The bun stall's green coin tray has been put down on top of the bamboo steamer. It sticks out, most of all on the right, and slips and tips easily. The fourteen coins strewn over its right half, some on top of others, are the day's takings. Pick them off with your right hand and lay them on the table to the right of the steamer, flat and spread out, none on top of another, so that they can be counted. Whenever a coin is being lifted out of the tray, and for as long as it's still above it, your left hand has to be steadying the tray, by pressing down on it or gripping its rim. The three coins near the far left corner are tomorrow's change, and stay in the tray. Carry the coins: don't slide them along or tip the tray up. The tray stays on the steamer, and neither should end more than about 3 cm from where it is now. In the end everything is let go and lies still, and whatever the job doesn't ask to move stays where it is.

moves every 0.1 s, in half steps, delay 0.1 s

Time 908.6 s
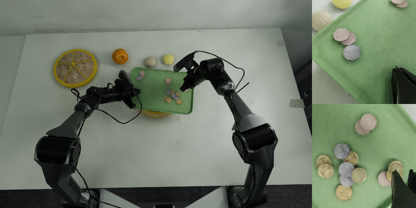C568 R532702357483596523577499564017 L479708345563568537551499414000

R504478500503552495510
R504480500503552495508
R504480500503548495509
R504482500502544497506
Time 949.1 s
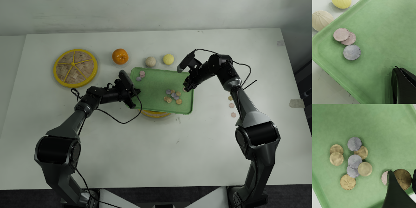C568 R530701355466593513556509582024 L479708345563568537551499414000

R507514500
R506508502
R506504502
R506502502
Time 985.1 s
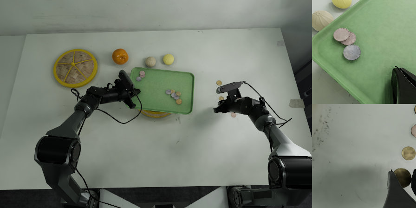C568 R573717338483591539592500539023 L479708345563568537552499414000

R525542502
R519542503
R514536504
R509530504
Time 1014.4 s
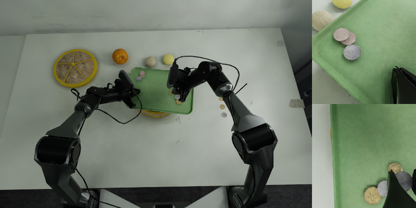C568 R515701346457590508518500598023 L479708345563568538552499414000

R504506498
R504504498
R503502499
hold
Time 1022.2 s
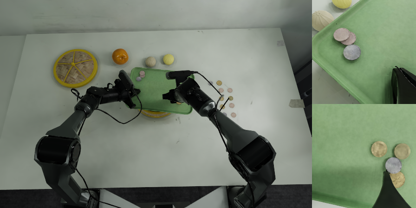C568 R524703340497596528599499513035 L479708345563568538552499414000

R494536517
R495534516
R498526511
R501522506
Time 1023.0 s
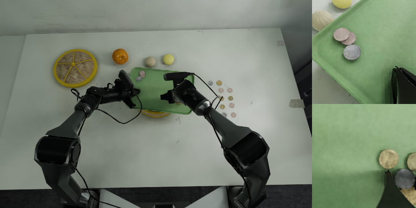C568 R521710343496596529599500513029 L479708345563568538552499414000

R507506497498502499495
R507508497497502498495
R508506495497500498495
R508506495497500498495
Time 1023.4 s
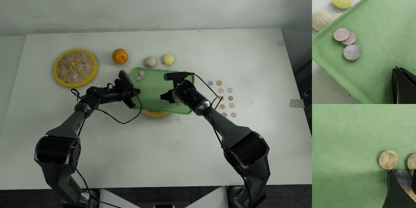C568 R521710343496596529599500513023 L479708345563568538552499414000

R505482496498500499495
R505460496498502499495
R505440496500502500508
R504424498
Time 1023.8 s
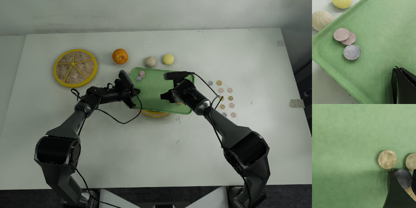C568 R522707343498596528599499512023 L479708345563568538552499414000

R504446498
R502472497
R503496495497498501500
R502504494
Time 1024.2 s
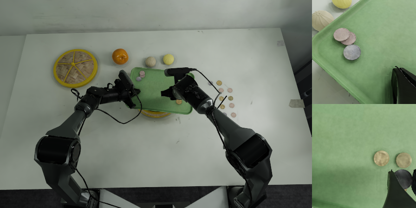C568 R522702343497595530599499512023 L479708345563568538552499414000

R502508494
R502508494
R502504497
hold
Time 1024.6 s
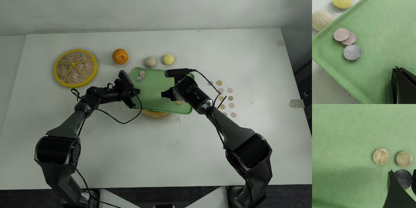C568 R523703343498596529599499512023 L479708345563568538552499414000

hold
hold
hold
R498496499
hold
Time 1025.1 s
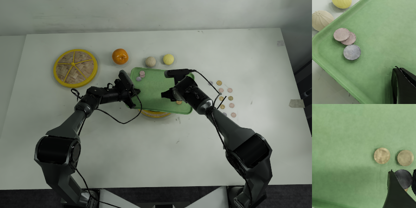C568 R522703342497596528599499513023 L479708345563568538552499414000

hold
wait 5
R524494511
R549492520
R571492527
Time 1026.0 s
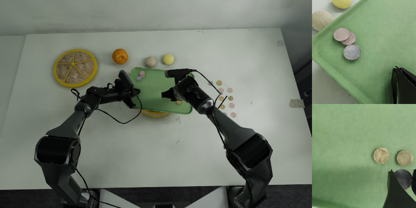C568 R525703344497596528599500513023 L479708345563568538552499414000

R580492528
R581494529
R581494529
R579502529498498499500
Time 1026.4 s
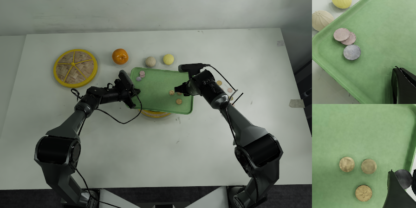C568 R539701349497596528599500512023 L479708345563568538552499414000

R579508529
R575522527
R573536528
R565552525
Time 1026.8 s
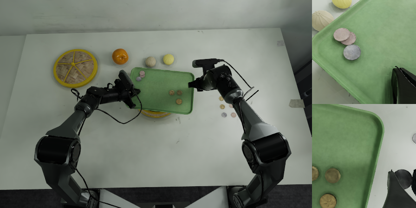C568 R552703353497596528599500513023 L479708345563568538552499414000

R560564525500498500500
R555574521
R554576520
R543572518
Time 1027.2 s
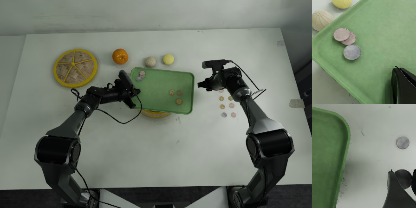C568 R562712357496596528599500513023 L479708345563568538552499414000

R534566514
R521562509
R511560505
R505552503
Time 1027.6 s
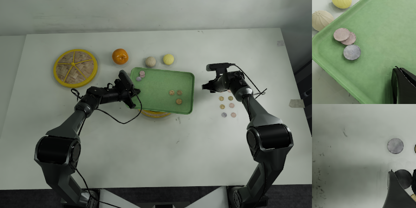C568 R566721359496596529599500514023 L479708345563568538552499414000

R502544501
R501530498498500499515
R501520498498500499515
R502514497498500499508
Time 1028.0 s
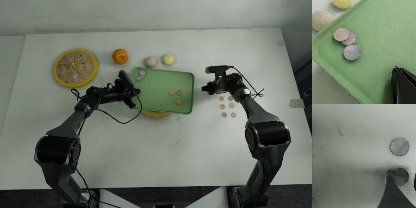C568 R566725359496596529599500514037 L479708345563568538552499414000

R502514497
R502514497
R502514497
R500480496
R497446493
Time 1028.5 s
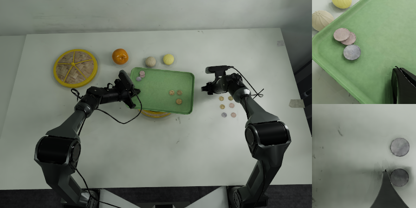C568 R566725359496596529599500514037 L479708345563568538552499414000

R479410481496494500500
R461386472498490499500
R441394459498486499500
R427410451498482499500
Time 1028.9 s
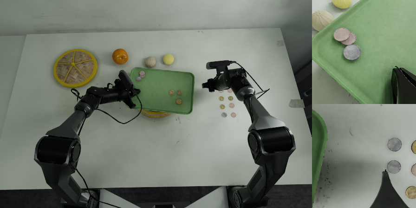C568 R562709356495596528598500518037 L479708345563568538552499414000

R425434450497484501500
R430450453497486501500
R430464453498488499500
R429472452498488499500
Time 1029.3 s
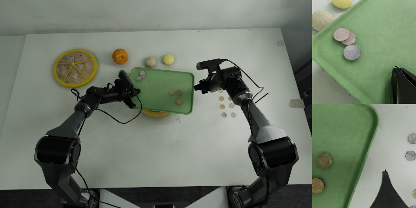C568 R550699349492596527596501528037 L479708345563568538552499414000

R427480451498488499500
R428490449497488498500
R431498448497488498500
R438500453498490496500
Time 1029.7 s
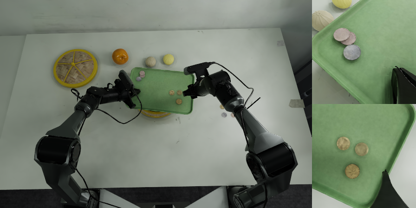C568 R537696342488596527594501535037 L479708345563568538552499414000

R457500463498494496500
R467508474498496496500
R474518478
R477522480498496496500
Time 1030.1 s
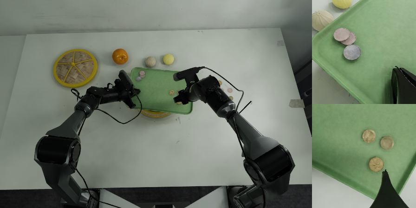C568 R529696337488596526592501538037 L479708345563568538552499414000

R476522485
R484516492
R489520498
R496526500
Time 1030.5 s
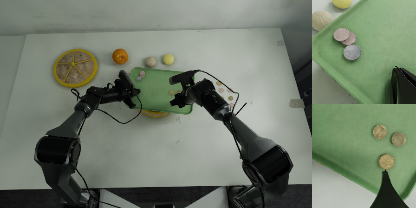C568 R527697336487596526592501540037 L479708345563568538552499414000

R494530501
R493530500
R493530500
R496526500
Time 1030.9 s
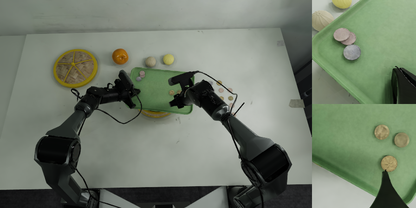C568 R526700336488596526592501540037 L479708345563568538552499414000

R498520499
R498516499
R498514499
R498514499
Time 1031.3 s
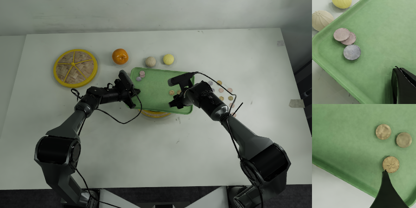C568 R526701336488596526592501540037 L479708345563568538552499414000

R498514499
R498514499
R498512499
R498508499
hold
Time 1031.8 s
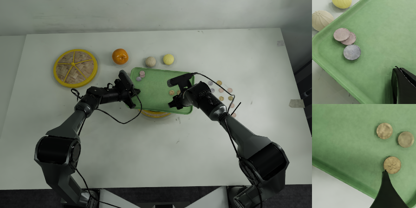C568 R525702336489596525592500540037 L479708345563568538552499414000

hold
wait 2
R494514506
R488528511
R487534513
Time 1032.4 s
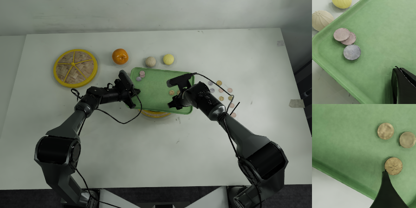C568 R525705336489596525592500540037 L479708345563568538552499414000

R491536511
R496528507
R498522503
R499512502502500501495
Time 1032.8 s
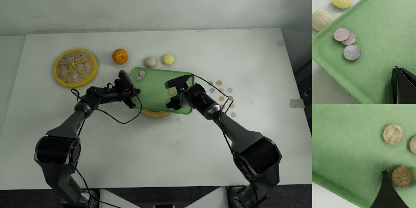C568 R523710338489596525592500540037 L479708345563568538552499414000

R500506500500500500495
R501506498498500499495
R504506498498500499495
R506506499498500499495
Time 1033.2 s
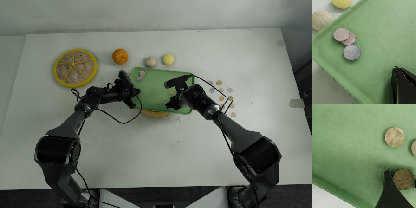C568 R523710338488596527592500540030 L479708345563568538552499414000

R507506497498500499495
R505506496497500498495
R505506496497500498495
R505482496498500499495
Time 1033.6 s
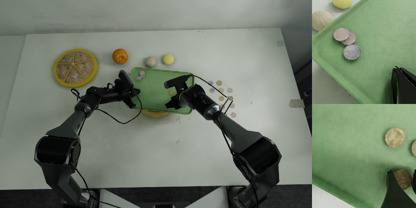C568 R523710338488596527592500540025 L479708345563568538552499414000

R507458497500500500495
R504440498500500500495
R502422501503502502508
R502444501
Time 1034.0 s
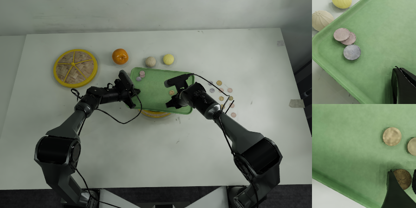C568 R523704338489596526592500539025 L479708345563568538552499414000

R502472497500500500500
R502494497
R502502497
R502506497498500499500
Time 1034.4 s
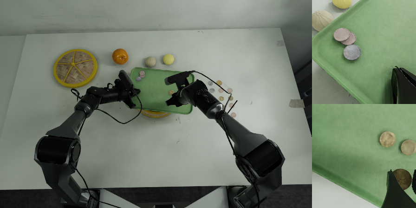C568 R523702338489596527592500539025 L479708345563568538552499414000

R502506497
hold
hold
hold
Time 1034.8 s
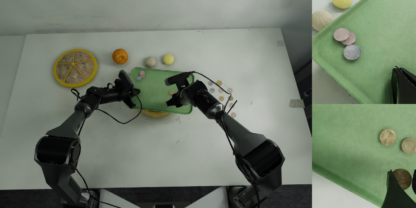C568 R524703337489596526592500539025 L479708345563568538552499414000

hold
R525496506
R551494514
R572490521
R584482525501498503500
R584480525
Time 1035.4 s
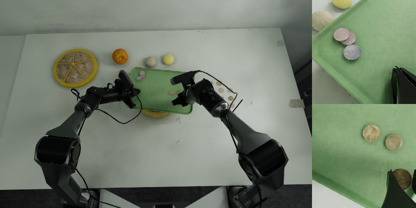C568 R533704340491596525592498540025 L479708345563568538552499414000

R583482523
R581494522
R581504522
R577518521503498502500
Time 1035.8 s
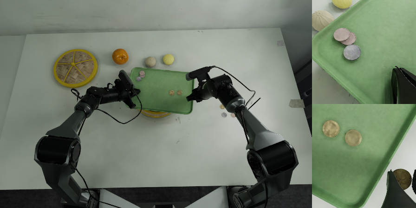C568 R547704344490597524591499541025 L479708345563568538552499414000

R572528521
R564540520
R559550519
R550556518
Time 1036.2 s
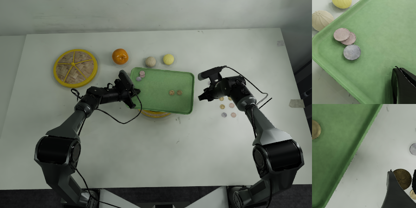C568 R558710346490596525591499542025 L479708345563568538552499414000

R545554515
R535548513
R527546510
R518544509
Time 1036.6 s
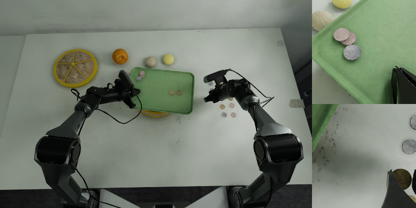C568 R564719348489596525591499542025 L479708345563568538552499414000

R512542508
R508534505
R505526503
R505514503501500503514
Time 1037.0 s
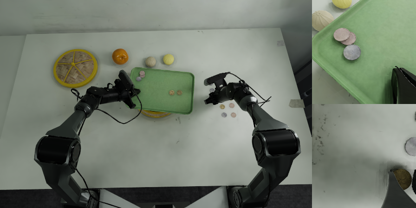C568 R565726348489596525591499543025 L479708345563568538552499414000

R505504503501500503511
R503500502
R503498502
R503498502
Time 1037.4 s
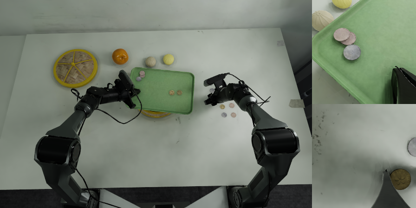C568 R565727349488596525590500543036 L479708345563568538552499414000

R503498502
R502466501
R500432500
R481394497499496502500
R462370497502488501500
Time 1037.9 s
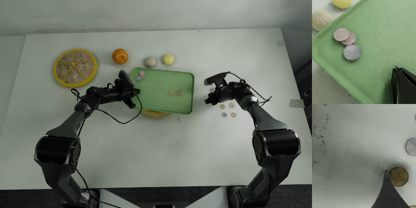C568 R565720349487596524590501543036 L479708345563568538552499414000

R441376493503480499500
R425392487500476500500
R422418485498476499500
R422436485498478499500
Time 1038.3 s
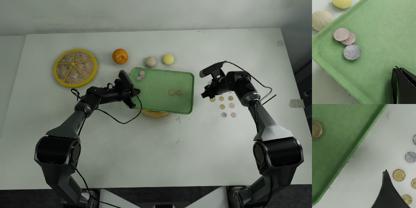C568 R553703349484596523584501554036 L479708345563568538552499414000

R420454487500480500500
R418466487500482500500
R424478489498484499500
R431488489497484498500
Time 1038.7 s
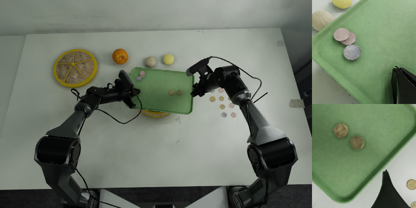C568 R539696348481596523577500563036 L479708345563568538552499414000

R439494491498486499500
R445498493498486499500
R458500495498490499500
R472508496498494499500
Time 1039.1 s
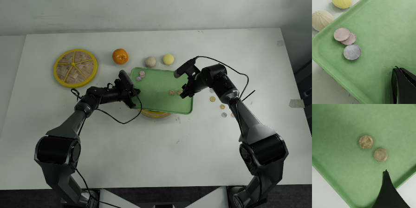C568 R529697347480596520572500569036 L479708345563568538552499414000

R481514497
R484516499
R486514500
R490510501
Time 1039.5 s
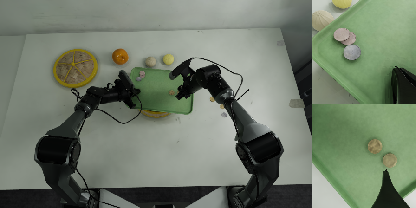C568 R526699346480596519571501570036 L479708345563568538552499414000

R493512500
R494514501
R494516501
R494516501
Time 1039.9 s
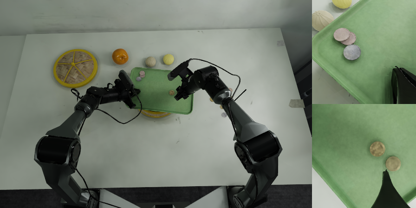C568 R525701347480596519571501570036 L479708345563568538552499414000

R496510500
R498504499
hold
hold
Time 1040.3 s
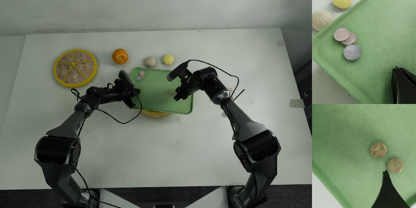C568 R525703347480596519571501570036 L479708345563568538552499414000

hold
R494514506
R488528511
R488536511
R490538508
R495530504
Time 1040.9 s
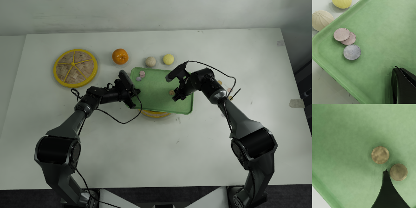C568 R524708348480596519571501570036 L479708345563568538552499414000

R496524502
R497512501500500500495
R497508501500498500495
R499508497498498499495
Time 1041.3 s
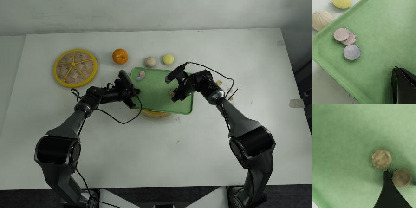C568 R523710348480596520571500570031 L479708345563568538552499414000

R501506498498500499495
R501506498498500499495
R501506498498500499495
R503506499498500499495
